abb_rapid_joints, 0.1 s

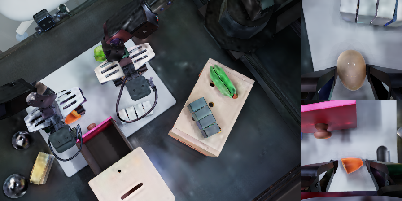R joints 12 15 23 -16 50 118, -33 -87 24, 21 7 -98, -9 -99 -9, 55. L joints -12 15 24 15 53 -104, -33 108 27, 22 -1 -98, -13 -99 -1, 38. Camera 164 30 794, -15 11 -98, 57 82 1
T_ROB_R: MoveAbsJ [11.6,15.0,23.2,-16.4,50.5,117.7], vmax, fine, tool0;
T_ROB_R: g_MoveTo 54.8;
T_ROB_L: MoveAbsJ [-11.9,14.9,24.2,15.4,53.3,-104.3], vmax, fine, tool0;
T_ROB_L: g_MoveTo 37.9;

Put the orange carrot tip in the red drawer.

T_ROB_R: MoveAbsJ [11.6,15.2,23.0,-16.4,50.5,117.6], vmax, fine, tool0;
T_ROB_R: g_MoveTo 26.1;
T_ROB_L: MoveAbsJ [-12.2,12.4,22.4,14.9,57.0,-103.4], vmax, fine, tool0;
T_ROB_L: g_MoveTo 29.5;
